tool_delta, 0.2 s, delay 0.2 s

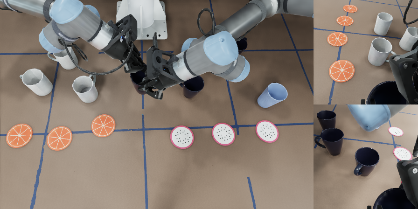R -17 598 402, 65 75 -8, 5 -15 -99, 12. L -23 598 327, -65 76 7, -5 -14 99, 11. Camera 808, 4 92 40, 100 -5 0

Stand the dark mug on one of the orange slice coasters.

R500500501500500500488 L500500500500500500523
